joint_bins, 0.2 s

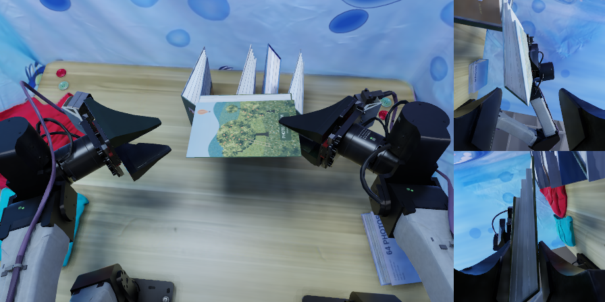R joints 1 70 36 14 -53 83, 301 -69 235, 55 81 -20, -25 -8 -97, 30. L joints 21 55 31 4 70 -81, 257 148 260, 65 -75 -12, 19 1 98, 70. Camera 54 -5 730, 37 7 -93, 9 -100 -4

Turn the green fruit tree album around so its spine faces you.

128 127 128 122 131 125 0 118 130 128 127 122 129 204
